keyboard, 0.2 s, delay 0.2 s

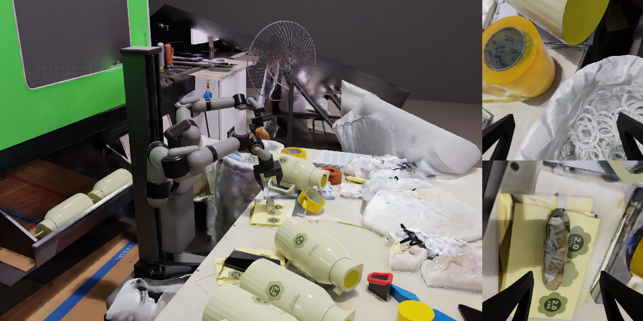R 114 726 1692, 17 97 15, 98 -19 11, 59. L 122 657 2162, 24 71 -66, -97 25 -8, 90. Base. Camera 830, 0 34 94, 100 0 0

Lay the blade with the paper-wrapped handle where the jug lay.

R> a2 r1 s5 e2 j1 L> x1
